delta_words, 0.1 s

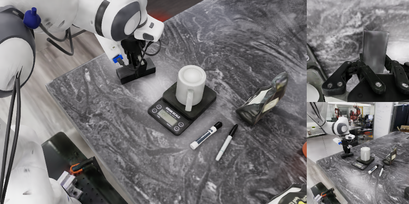R -61 757 659, 0 100 -2, -45 2 89, 48. Camera 779, 0 82 57, 100 0 0

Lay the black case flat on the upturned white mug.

R up 50 away 3 tipaway 1 close 40
